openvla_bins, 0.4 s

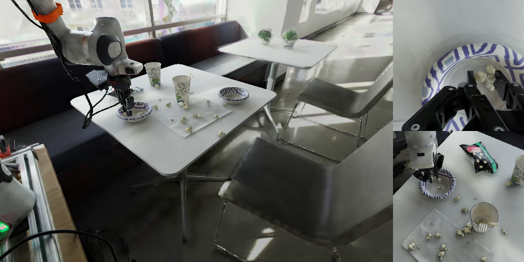R -287 -81 847, 0 81 58, -63 -45 63, 31. Camera 463, -1 -81 -59

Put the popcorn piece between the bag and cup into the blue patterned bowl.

128 128 128 128 128 128 88
